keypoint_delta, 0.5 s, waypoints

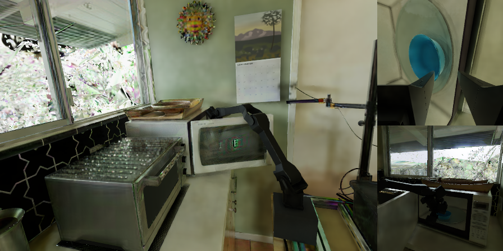R 55 372 1111, -58 78 21, 76 62 -21, 37. Camera 499, -2 22 97, 100 7 0

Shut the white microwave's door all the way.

R521494492497496505503502501
